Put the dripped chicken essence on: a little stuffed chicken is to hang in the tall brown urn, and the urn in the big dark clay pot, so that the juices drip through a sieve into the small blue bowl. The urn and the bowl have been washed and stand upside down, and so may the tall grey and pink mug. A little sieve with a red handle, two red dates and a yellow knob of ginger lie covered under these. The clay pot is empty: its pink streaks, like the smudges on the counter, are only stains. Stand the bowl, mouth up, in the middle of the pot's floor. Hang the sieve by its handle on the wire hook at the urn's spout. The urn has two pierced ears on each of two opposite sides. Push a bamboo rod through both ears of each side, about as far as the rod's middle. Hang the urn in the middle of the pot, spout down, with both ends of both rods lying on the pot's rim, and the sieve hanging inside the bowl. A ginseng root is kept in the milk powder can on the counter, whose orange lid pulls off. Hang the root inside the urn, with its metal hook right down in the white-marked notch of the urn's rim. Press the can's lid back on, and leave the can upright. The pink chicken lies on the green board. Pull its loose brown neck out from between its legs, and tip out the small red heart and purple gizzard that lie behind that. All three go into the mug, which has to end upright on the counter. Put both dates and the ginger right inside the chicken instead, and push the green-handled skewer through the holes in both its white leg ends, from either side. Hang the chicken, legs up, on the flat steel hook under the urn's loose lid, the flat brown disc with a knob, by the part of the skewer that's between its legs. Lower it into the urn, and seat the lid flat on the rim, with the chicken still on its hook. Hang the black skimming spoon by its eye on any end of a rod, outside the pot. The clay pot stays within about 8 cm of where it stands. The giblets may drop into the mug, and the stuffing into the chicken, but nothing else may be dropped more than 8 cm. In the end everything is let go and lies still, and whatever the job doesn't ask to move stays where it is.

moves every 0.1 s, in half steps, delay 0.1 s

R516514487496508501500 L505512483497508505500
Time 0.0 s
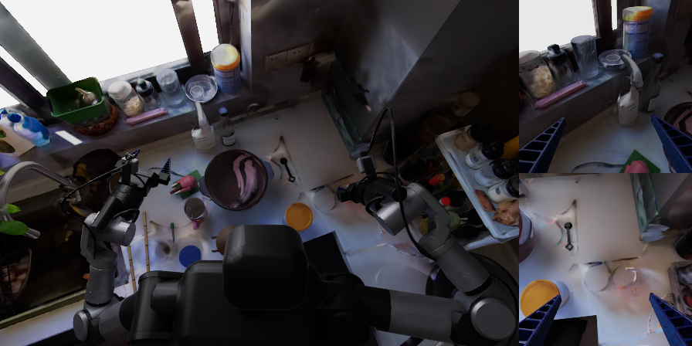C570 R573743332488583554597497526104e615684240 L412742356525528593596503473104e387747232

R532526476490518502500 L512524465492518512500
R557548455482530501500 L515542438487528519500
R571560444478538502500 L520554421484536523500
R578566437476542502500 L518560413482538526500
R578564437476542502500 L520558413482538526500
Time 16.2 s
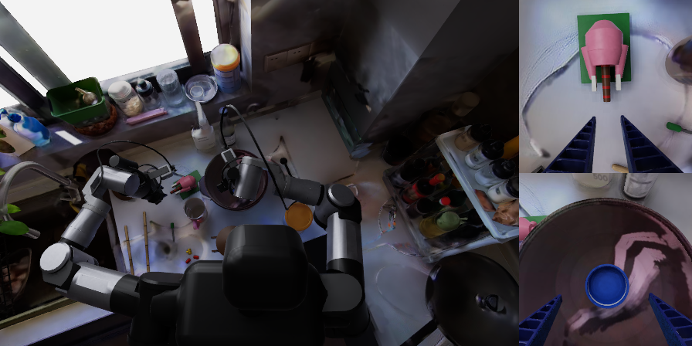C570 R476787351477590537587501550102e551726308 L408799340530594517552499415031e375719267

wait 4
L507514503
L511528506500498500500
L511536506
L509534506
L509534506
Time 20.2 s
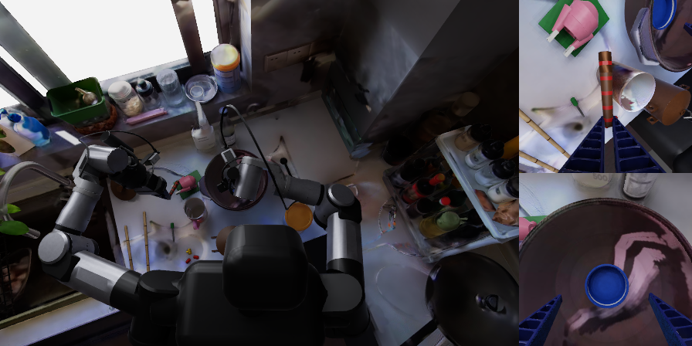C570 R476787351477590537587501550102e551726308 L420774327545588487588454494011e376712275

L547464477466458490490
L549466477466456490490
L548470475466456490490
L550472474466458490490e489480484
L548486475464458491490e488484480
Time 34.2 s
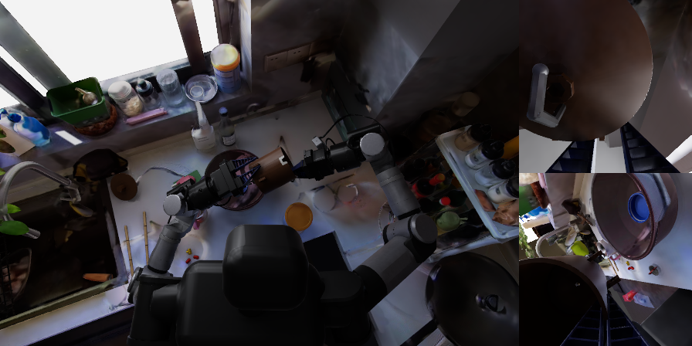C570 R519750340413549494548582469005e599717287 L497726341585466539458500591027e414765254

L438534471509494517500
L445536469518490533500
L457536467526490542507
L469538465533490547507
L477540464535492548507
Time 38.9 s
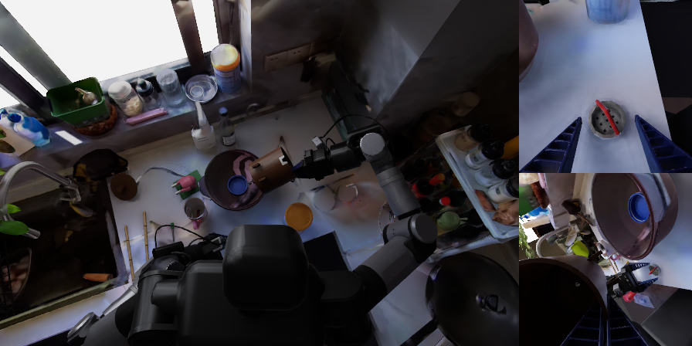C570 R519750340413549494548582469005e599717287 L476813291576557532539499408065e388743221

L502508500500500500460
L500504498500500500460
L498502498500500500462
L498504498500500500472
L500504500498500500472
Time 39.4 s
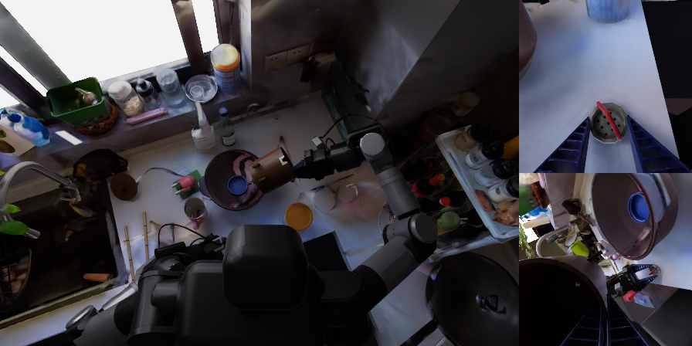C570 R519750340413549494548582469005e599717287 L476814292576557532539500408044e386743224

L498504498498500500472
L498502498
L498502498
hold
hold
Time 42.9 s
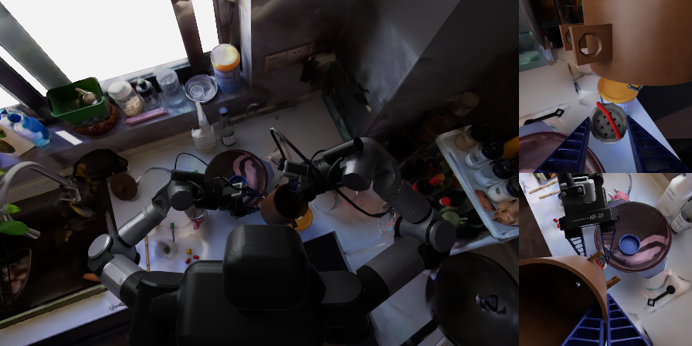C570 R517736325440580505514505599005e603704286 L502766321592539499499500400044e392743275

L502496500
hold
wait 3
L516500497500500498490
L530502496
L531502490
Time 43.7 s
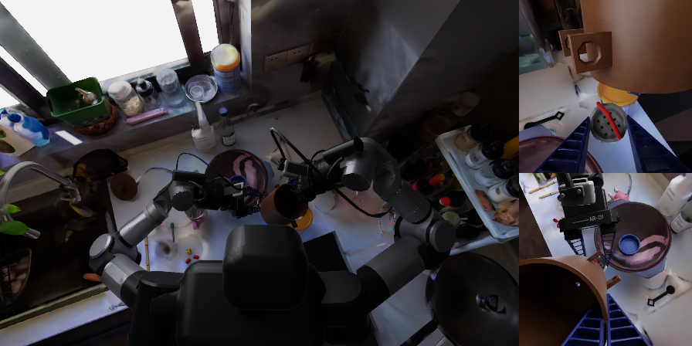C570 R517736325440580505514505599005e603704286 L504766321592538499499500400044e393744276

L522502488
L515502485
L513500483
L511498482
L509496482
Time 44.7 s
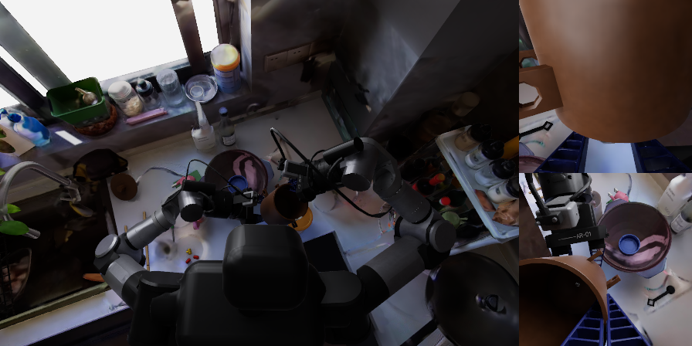C570 R517736325440580505514505599005e603704286 L511765314592538499499500400044e395747275

L505512485
L504512487
L502510491
L501506496498500500528
L500502498500500500528
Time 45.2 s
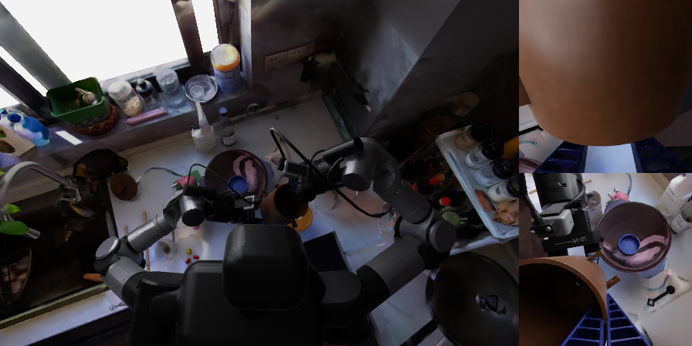C570 R517736325440580505514505599005e603704286 L512767311592538499499500400046e395748273

L500502498500500500523
L500502498500500500505
hold
hold
hold
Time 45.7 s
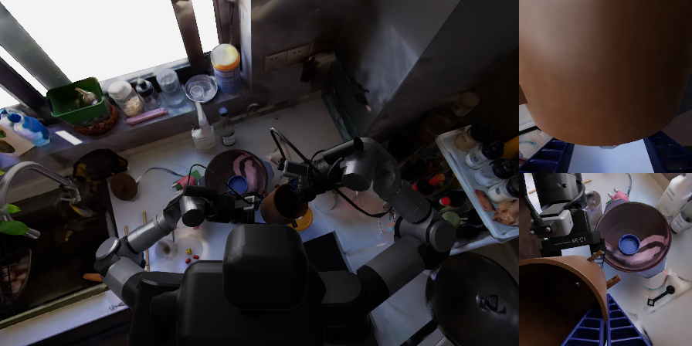C570 R517736325440580505514505599005e603704286 L512768311593538499499499400070e395748273

hold
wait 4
L482506501
L464514501
L436508504
L417500503
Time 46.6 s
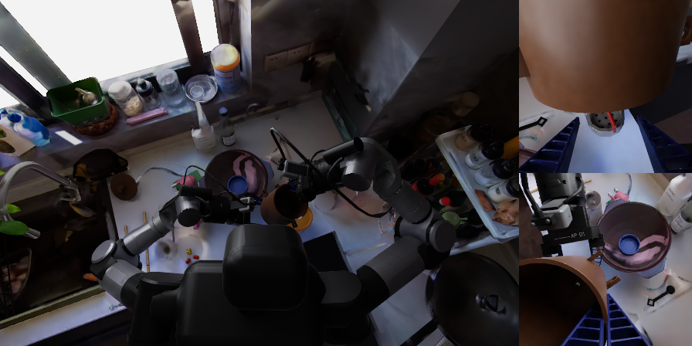C570 R517736325440580505514505599005e603704286 L507769310593538498498500400070e392746269

L404500498496484503500
L398504488493470505500
L397510472489462506493e447454369
L398512466489458506493e461446355
L399516462489456508492
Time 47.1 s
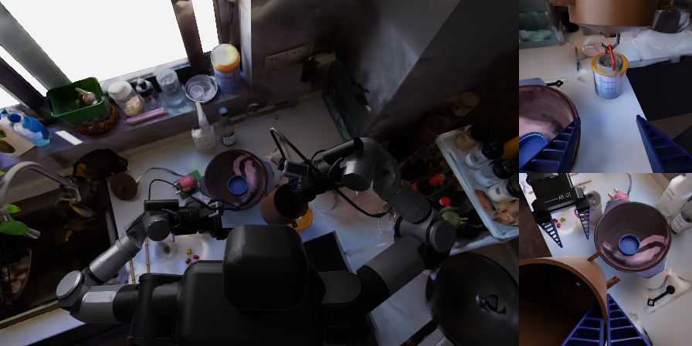C570 R517736325440580505514505599005e603704286 L482770308590541517520495402066e379736246

L397520460489456508500
L396522456487456508493
L396524456487456508495e547442349
L399524458489454508493e574458352
L397524458489454508500
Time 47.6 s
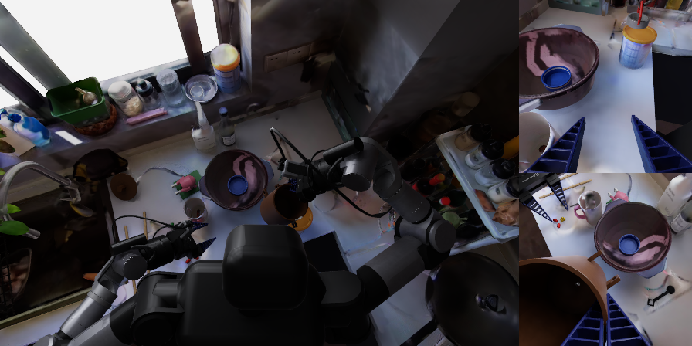C570 R517736325440580505514505599005e603704286 L456775298574550545557490418055e381718209

L396526456487454508494
L395528459487454508500e606474405
L396528456489454508493e615490419
L394528457489454508495
L396530454487454507493
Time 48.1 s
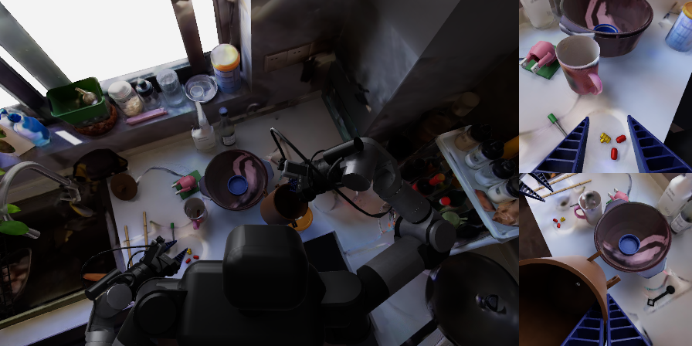C570 R517736325440580505514505599005e603704286 L430782287547559565585488449046e406711184

L396530456489454508495e587504467
L396532454489454508495e587518476
L398532456489454508500
L398536456489454508500
L402538455489454508500
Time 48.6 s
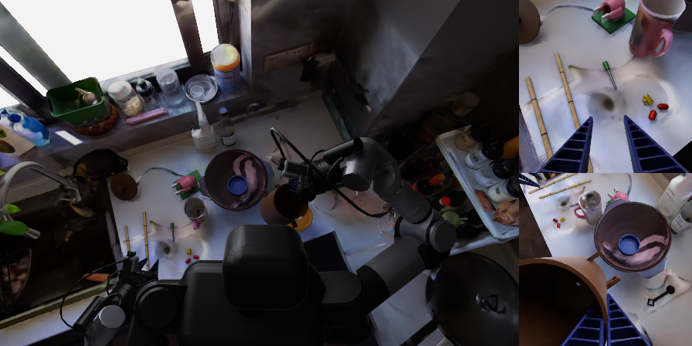C570 R517736325440580505514505599005e603704286 L403790276514569571599492488039e424710177

L408548454489454506500
L413554457491456506500
L436546471493466505500
L458536481494476503500e501520504
L482518493498488500500e492504501
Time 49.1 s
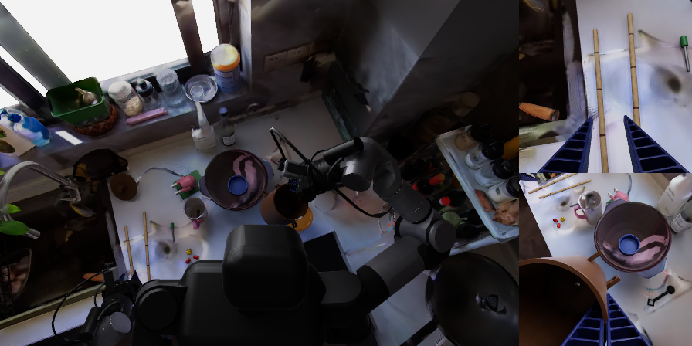C570 R517736325440580505514505599005e603704286 L382801266484574565597499525039e428714177

L495506497
hold
hold
hold
L498520500
L498540500
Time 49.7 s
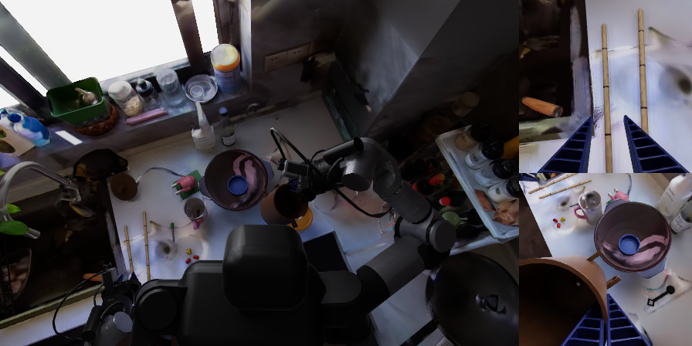C570 R517736325440580505514505599005e603704286 L381803265482575564596499527038e427715177

L500544502
L500542502e481516508
L500534502e479508506
L502530500
L500520500
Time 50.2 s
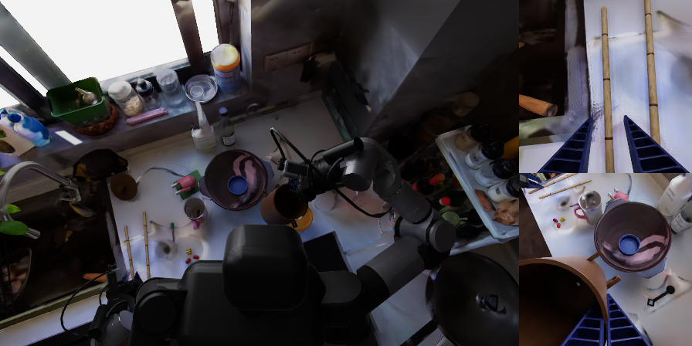C570 R517736325440580505514505599005e603704286 L381813266482575564596499528038e424719179

L500514500
L500506500500500502462
L500504500500500502462
L500500502502500500476e492496500
L500500502502500500492e490494500
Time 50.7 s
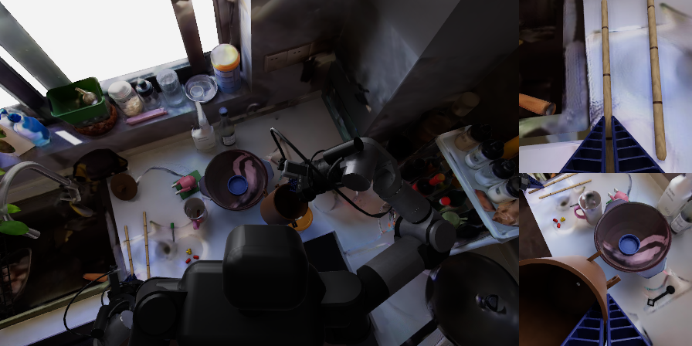C570 R517736325440580505514505599005e603704286 L381815266482574564596500528009e424721179

L500502498500500500492
L500502498500500500492
hold
hold
hold
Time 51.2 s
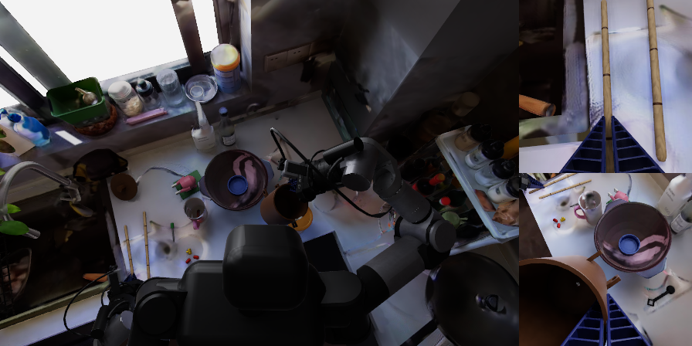C570 R517736325440580505514505599005e602704286 L381815266482574565596500528009e423720179

hold
R479504506501496496495 L500486500
R456508514502492489495 L500470500
R421514523501486484495 L503440507499506496492
R400518531502484479495 L508420511499512494492
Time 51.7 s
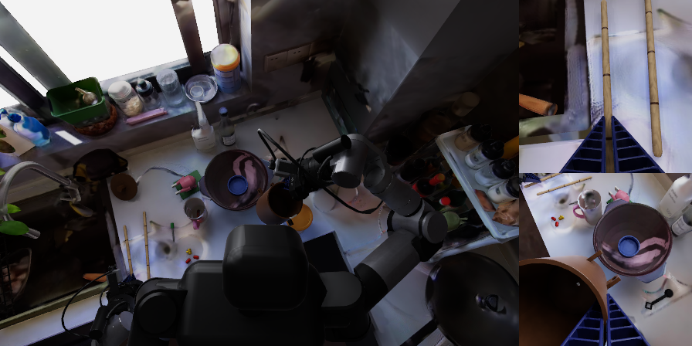C570 R511737327444583504511503599005e595703293 L381811265483575564596499527009e421716179

R390518533502482477495 L521410523496526491492
R392518534502482477495 L532408529495538485492
R393518536502482477495 L542410541495544483492e429422532
R395518536502482477495e354452533 L547412546494546481492
R420514529503488481495e385454515 L555414555494548481492
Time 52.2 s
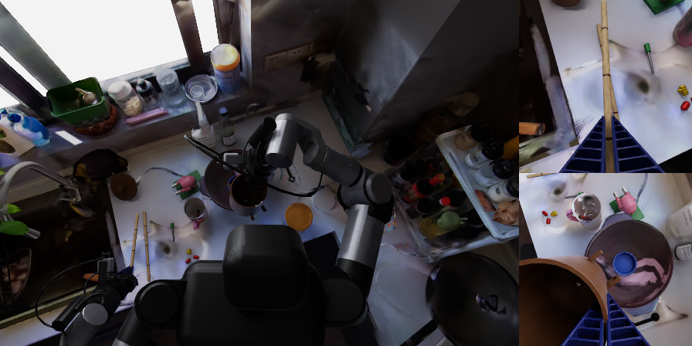C570 R483742336460592497494501600005e563699311 L389789272512578562599485500010e406696183

R445510522503494485495 L553420555494548481492
R474506513500498492495 L556424559494548481492e425512555
R493502503 L556424561496546480492e423520565
R504500501 L561426564498546480492
Re506482497 L560432562496546480492
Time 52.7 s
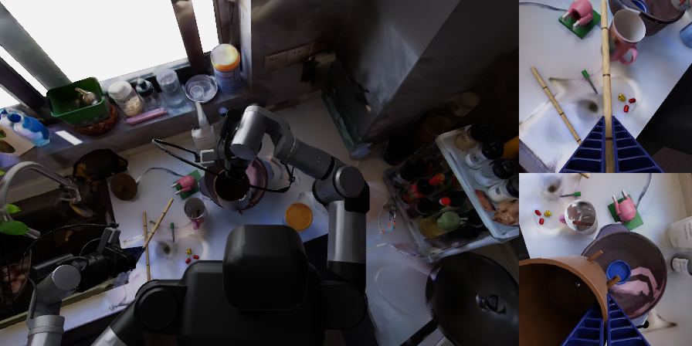C570 R473744339468595496490500599005e547693313 L403771284548575546587467464010e389694195

Re507478497 L565440565496546480492
R503500504 L567446567496546480492
L554464551495536485492e456504612
L538478538496524491492e475506584
L520488521499512494492
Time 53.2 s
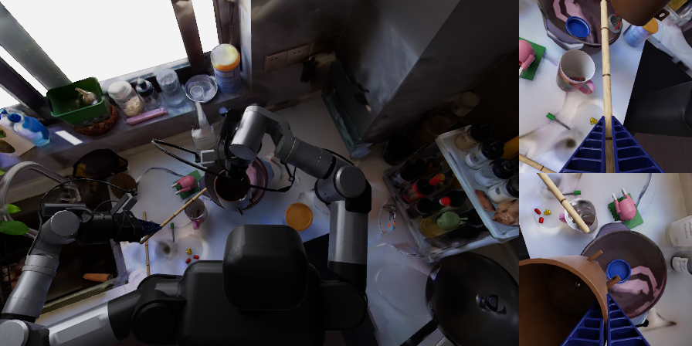C570 R473744339468595497490500599005e547691313 L421757300574565517558450436009e371694225

L505496507
hold
hold
hold
hold
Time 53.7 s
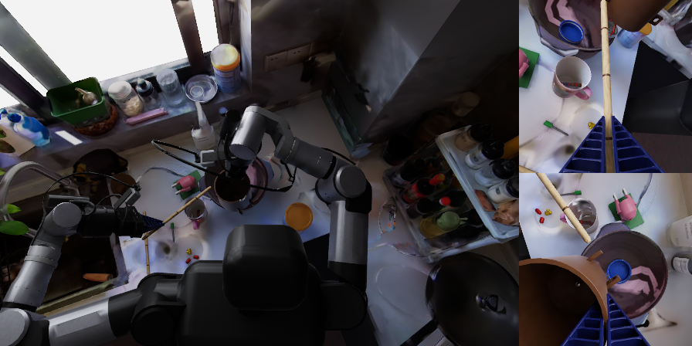C570 R473744339468595496490500599005e547690313 L422756302576564514555449434009e370694231

L509502506
L519504515502500498492
L523502516
L521502512
L519500513e497508515
L519500515e497508515
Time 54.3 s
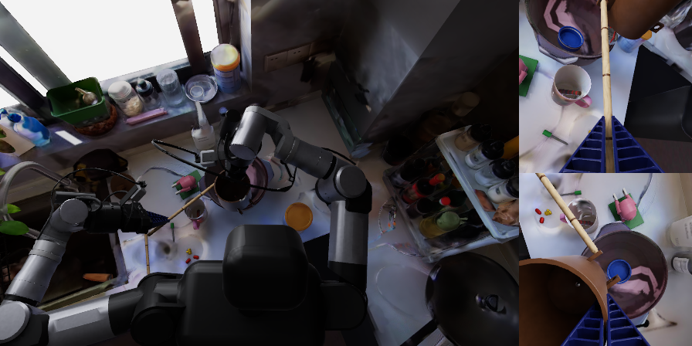C570 R473744339468595496490500599005e547690313 L426757305576563514555449434009e369693234

L524498520
L527500523
L531500525
L531500525
L533500526
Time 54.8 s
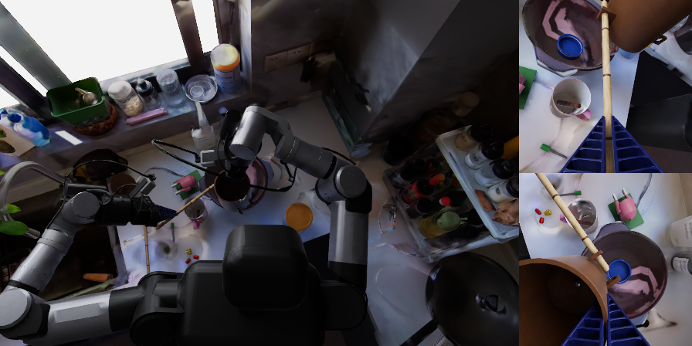C570 R473744339468595496490500599005e547690313 L433756311576563515555449433009e369691241

L536500528
L540500531
L543500535
L548500538
L548502540
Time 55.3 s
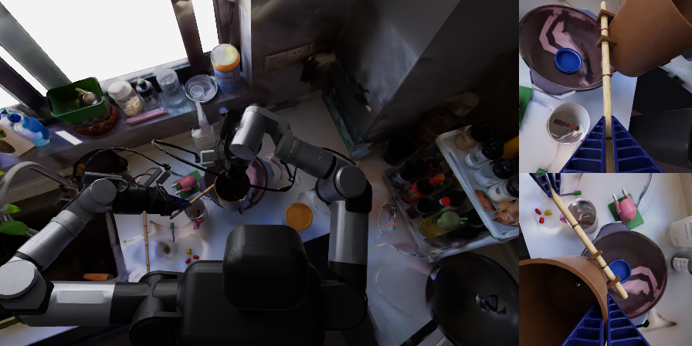C570 R473744339468595496490500599005e547690313 L444756319577563515554449434009e372682254

L548502540
L548502540
L539502533
L529502525
L517502517
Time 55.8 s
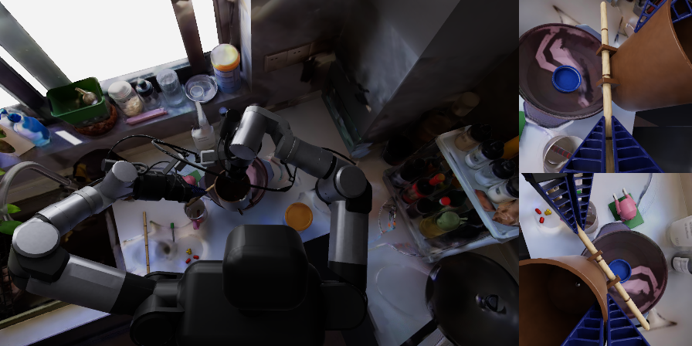C570 R474744339468595496490500599005e547690313 L455756329576563514555449434009e380672270

L510500510e495516507
L503500506502500500518e489518498
L500500502502500500518
L500500502500500500514
hold
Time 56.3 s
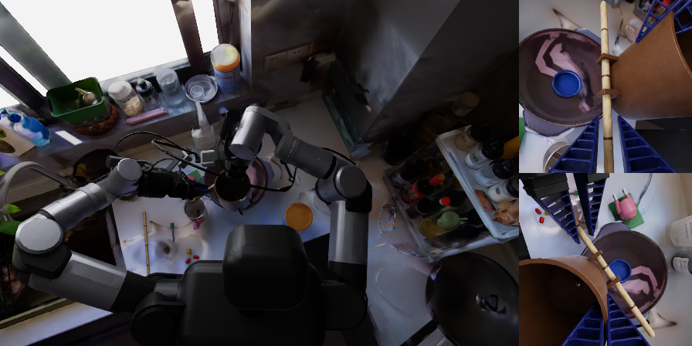C570 R474744339468595496490500599005e547690313 L457756330576563515554450433025e380673272

hold
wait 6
L485492495
L472484489
L447476479500494502500
L431472470501490504500
